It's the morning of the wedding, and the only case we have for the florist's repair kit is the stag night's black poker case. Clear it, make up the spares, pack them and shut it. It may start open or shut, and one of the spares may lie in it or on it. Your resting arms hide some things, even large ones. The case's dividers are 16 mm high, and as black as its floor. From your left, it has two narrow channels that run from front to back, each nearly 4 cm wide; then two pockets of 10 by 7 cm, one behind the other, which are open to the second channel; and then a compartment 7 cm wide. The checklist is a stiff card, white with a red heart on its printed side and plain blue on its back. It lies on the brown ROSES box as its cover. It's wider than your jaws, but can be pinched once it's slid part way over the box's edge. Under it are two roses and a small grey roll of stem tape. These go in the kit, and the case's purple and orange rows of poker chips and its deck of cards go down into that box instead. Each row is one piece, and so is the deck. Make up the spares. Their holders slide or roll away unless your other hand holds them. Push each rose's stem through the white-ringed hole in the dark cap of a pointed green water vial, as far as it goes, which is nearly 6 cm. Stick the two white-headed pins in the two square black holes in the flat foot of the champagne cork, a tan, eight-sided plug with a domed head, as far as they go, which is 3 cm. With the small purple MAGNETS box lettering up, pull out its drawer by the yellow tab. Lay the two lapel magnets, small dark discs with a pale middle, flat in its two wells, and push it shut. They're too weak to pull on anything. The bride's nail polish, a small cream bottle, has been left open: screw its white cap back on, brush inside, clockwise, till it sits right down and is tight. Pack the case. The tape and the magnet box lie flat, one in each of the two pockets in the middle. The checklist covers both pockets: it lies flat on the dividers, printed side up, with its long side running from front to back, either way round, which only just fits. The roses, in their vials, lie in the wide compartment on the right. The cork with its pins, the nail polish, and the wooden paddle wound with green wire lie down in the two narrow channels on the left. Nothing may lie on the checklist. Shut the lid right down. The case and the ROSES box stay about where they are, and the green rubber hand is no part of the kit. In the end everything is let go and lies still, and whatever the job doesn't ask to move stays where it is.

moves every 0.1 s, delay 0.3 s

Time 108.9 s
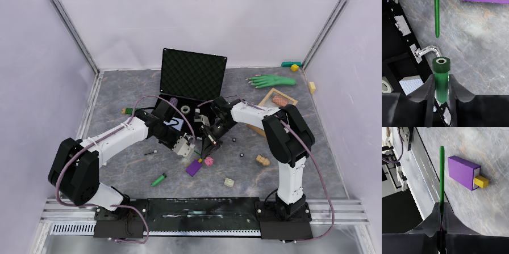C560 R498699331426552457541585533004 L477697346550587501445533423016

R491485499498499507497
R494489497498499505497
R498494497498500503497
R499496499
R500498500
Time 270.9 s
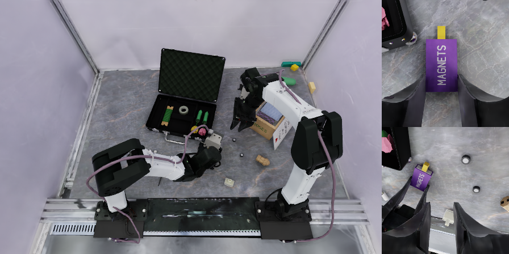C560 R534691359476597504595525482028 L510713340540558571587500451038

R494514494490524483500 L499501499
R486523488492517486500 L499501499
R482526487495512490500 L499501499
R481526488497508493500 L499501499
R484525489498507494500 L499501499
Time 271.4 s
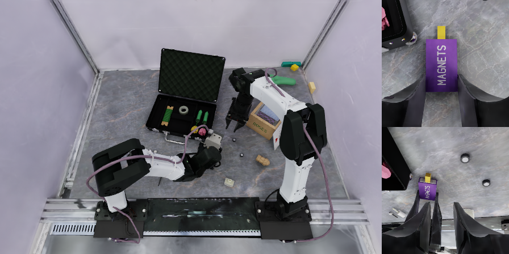C560 R530696360491600497590506457028 L510713340540558571587500451038

R492520493498506495500 L499501499
R494519494499505495500
R496518494499504496500
R495517492498503496500
R495517492498502496500
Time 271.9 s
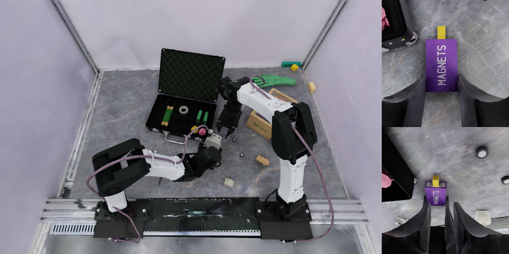C560 R523702357494600495588503452028 L510713340540558571587500451038

R496516492498502496500
R497515492498502496500
R497514492498502496500
R497514492498502496500
R499513491498502495500
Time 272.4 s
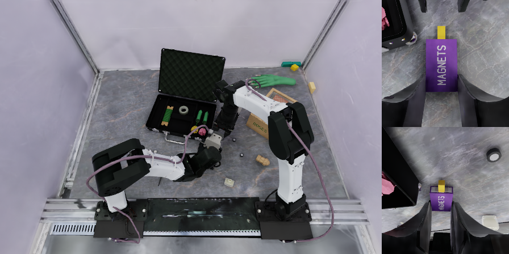C560 R520706356494600496588503452028 L510713340540558571587500451038

R502511492497502495500
R504509492497502495500
R505508493498502495500
R505507494498502496500
R505507494498502496500
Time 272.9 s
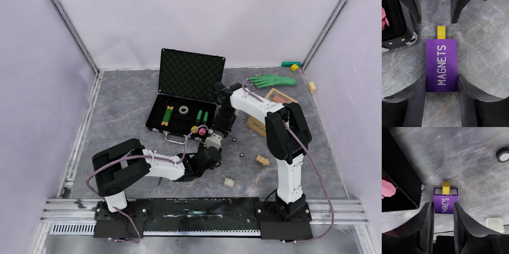C560 R518707355494600496587503452028 L510713340540558571587500451038

R504506494498501496500
R503505495498501497500
R502503497
R501502498
hold
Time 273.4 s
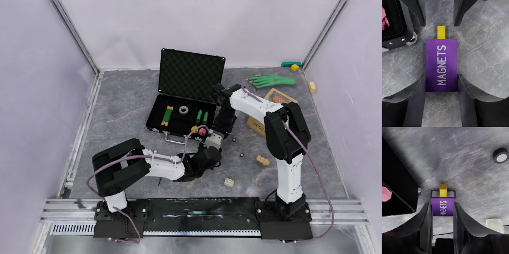C560 R518709355497600495587500450028 L510713340540558571587500451038

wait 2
R500503499
R500507498
R499510498
R498512500501499500500
R497511502
R496510503
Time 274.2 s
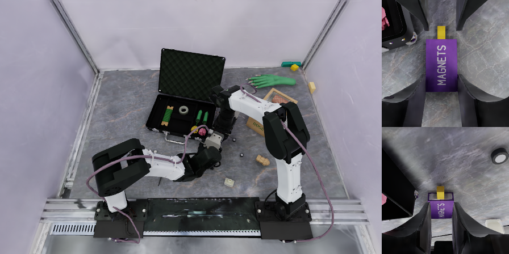C560 R519711353498600493587498450028 L510713340540558571587500451038

R496508504
R496507504
R497508504
R497506503
R497504503
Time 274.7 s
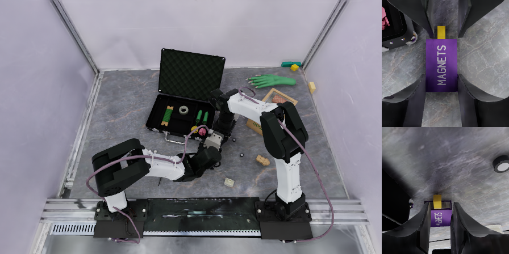C560 R519714353499600494587498450028 L510713340540558571587500451038

R497501503
R497500503
R497500503
R498500502
R499500502
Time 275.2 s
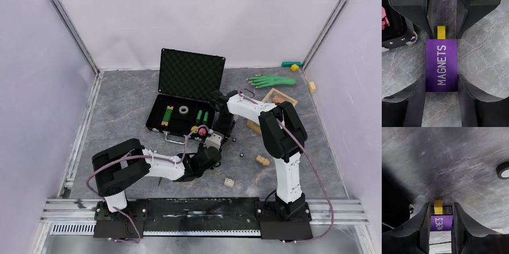C560 R519716353499600494587498450028 L510713340540558571587500451038

hold
hold
hold
hold
R500500500500500500472
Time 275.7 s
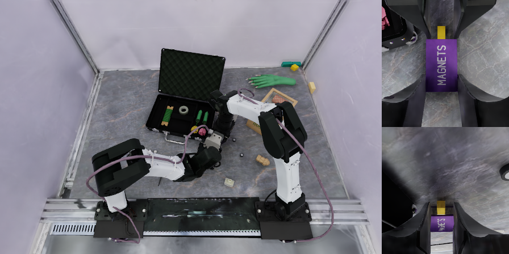C560 R518716354498600495587499451028 L510713340540558571587500451038

R500500500500500500472
R500500500500500500482
R501500500500500500491
R501500500500500500491
R501500500500500500491
hold
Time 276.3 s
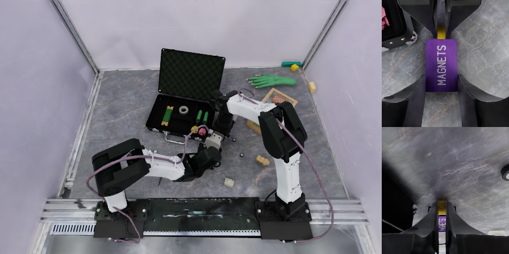C560 R518716354498600495587500451010 L510713340540558571587500451038

hold
R502500503
R504500506
R508500513
R510500518
R509500518
R511499520
R510499519
R510499519
R509499516
R508499514
R507499514
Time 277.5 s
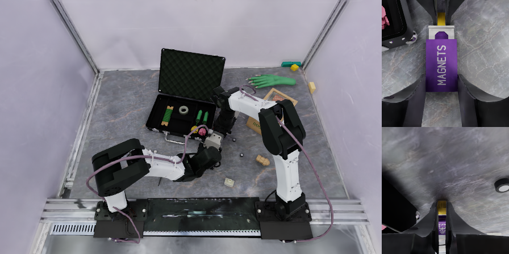C560 R521716359498600495587499451010 L510713340540558571587500451038

R508499515
R508498515
R507498514
R507498513
R506498511
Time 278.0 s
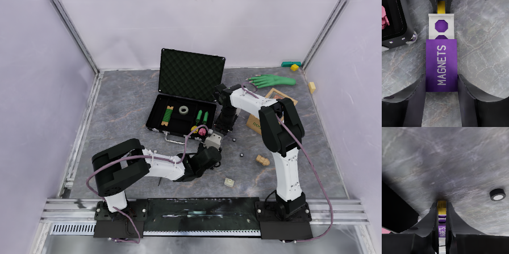C560 R523716362498600494587499451010 L510713340540558571587500451038

R505498509
R504498508
R504498508
R504498508
R503498507
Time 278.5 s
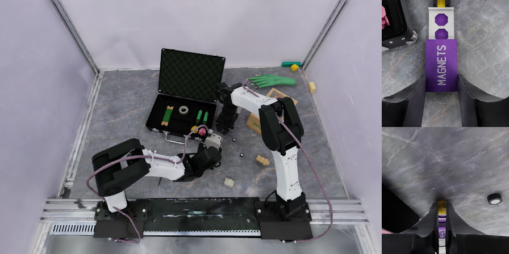C560 R523716363498600494587499451010 L510713340540558571587500451038

R502498504
R501498503
R501498503
R501498503
R501498503
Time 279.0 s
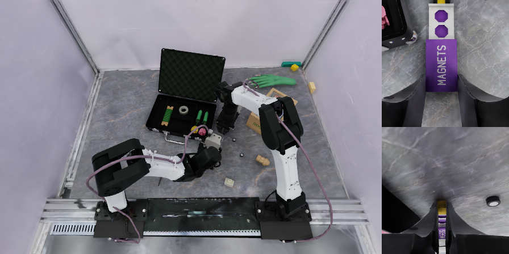C560 R524716364498600494587499451010 L510713340540558571587500451038

R501498503
R501498503
R501498503
R501498503
R501498503501500500515
R501499502501500500515
R501499502501500500513
R497501496
R492501492
R492501492498499502500
R492501492
R493496492
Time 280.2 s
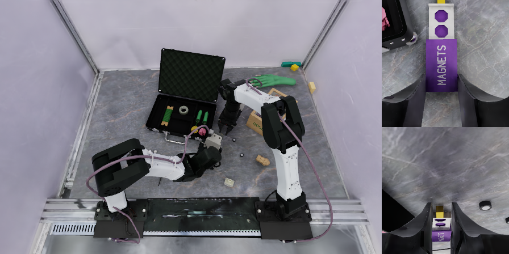C560 R527716367499600497586499450024 L510713340540558571587501450038

R495491493
R501480495498498501513
R506470497499495500513
R511468496500488500510
R516470495501482501500
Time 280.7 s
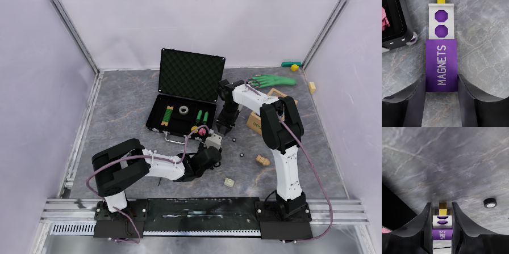C560 R525716366498600495587499451027 L510713340540558571587501450038

R522476490501477501500
R523479489502475501500
R521484490502480500500
R520488490501482500500
R518491493501485499500
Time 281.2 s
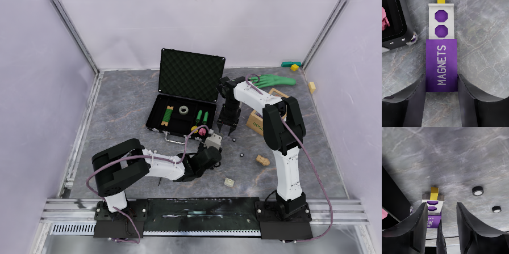C560 R528709363499600495595500470036 L510713340540558571587501450038

R518492493501486499500
R518491494502487499500
R516490496502490500500
R515490498503490500500
R514490499503490500500
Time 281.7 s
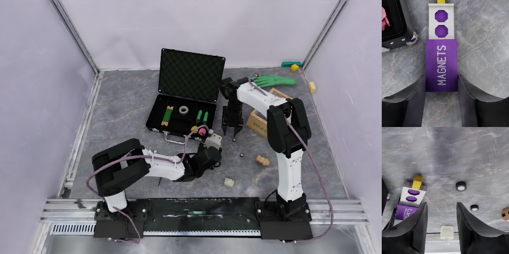C560 R532708360500600493599500489036 L510713340540558571587501450038

R513492499503492500500
R510492500503495500500
R509492502503498500500
R508492502
R507493502
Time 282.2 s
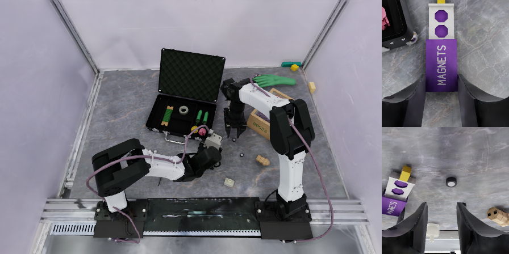C560 R534708358500600493600500500036 L510713340540558571587501451038

R507493502
R506493502
R504495502
R502499500
hold
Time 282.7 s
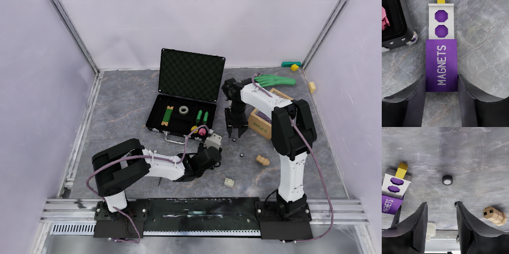C560 R536706358500600495600500501036 L510713340540558571587501451038

R500502499
hold
hold
hold
hold
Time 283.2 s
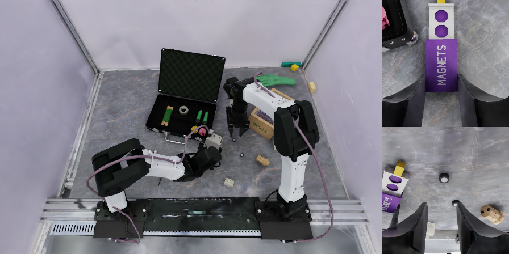C560 R537705359500600496600500501036 L510713340540558571587501451038

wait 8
R500509501
R501517502
R501517501
R502522500
R503523499
R503522499
R503521499
R503518500
R503515499
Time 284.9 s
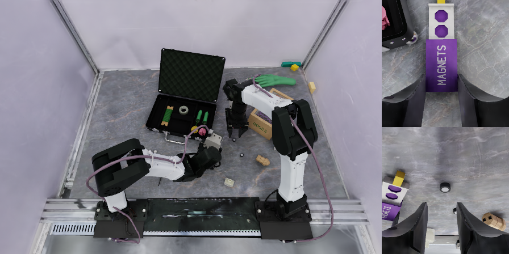C560 R536710359500600496600500501036 L510713340540558571587501451038

R503515498
R503515497
R503516497
R503515497
R503512497
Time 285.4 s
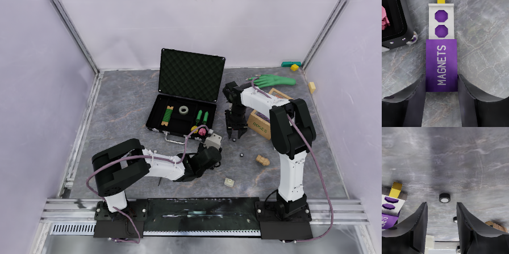C560 R536714360500600497600500501036 L510713340540558571587501451038

R503509497
R503507496
R503507496
R503507496
R502505497
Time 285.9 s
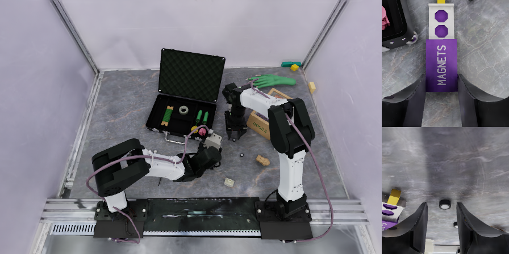C560 R536716360500600497600500501036 L510713340540558571587501451038

R501502498
R501502499
R501502499
R501500499499500500464
R501498499499500499463
R500498499499501500476
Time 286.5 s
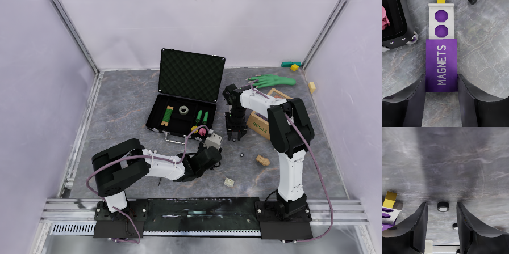C560 R537717360500600496600500501036 L510713340540558571587501451038

R498498499499500500486
R497498499500500501486
R497498500500500501486
R497493500
R497487499
R492479498500505501490
R487472498500509501490
R477471498501516501490
R469473497502523501490
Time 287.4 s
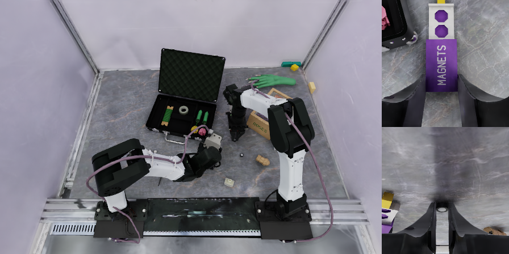C560 R538717359501600495600499500015 L510713340540558571587501451038

R462477494502527501490
R460479492502530501490
R461480494503530502490
R465481496503529502490
R471481498503524502490
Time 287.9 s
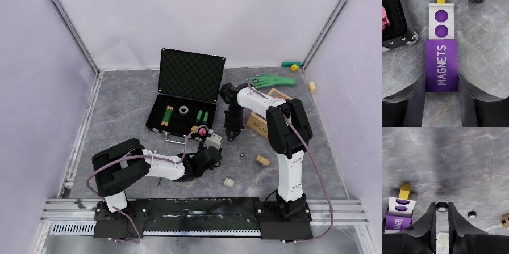C560 R530713357502600494598497480015 L510713340540558571587501451038

R476485498503518503490
R480488499503514503490
R483490498503510503490
R484492498503508503490
R486493497503506503490
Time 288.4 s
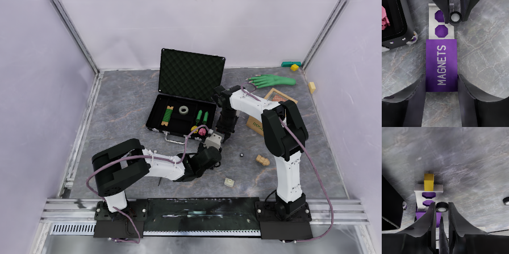C560 R523713355501600493590496457015 L510713340540558571587501451038

R488495496503505502490
R490496496502504502490
R490497496503503502490
R491495498503502502490
R492493498502502502490
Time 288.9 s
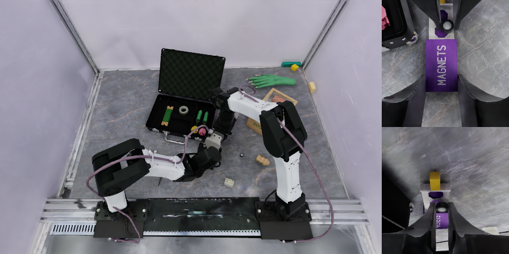C560 R520714354501600494588496452015 L510713340540558571587501451038

R493493497502502502490
R493493497
R493493497
R493493497
R493493497
R494493498
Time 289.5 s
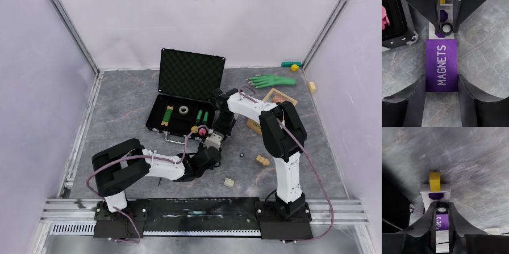C560 R520715354501600495587497451015 L510713340539558571587500451038

R497494500
R499494501
R500495501
R500496501
hold
